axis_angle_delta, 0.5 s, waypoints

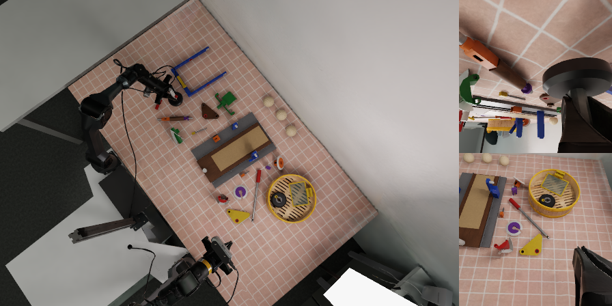R 233 -310 313, 68 -6 -73, -1 -100 7, 0. L 430 342 68, 32 -56 -77, 87 49 0, 16. Camera 341 -178 1400, 9 11 -99, 78 -63 0

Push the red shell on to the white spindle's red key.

right position: 0.0 0.1 0.1; rotation: 0.42 -0.88 -0.22 0.8
left position: 0.1 -0.6 -0.2; rotation: -0.05 -0.05 1.00 16.4; gripper: 0.0
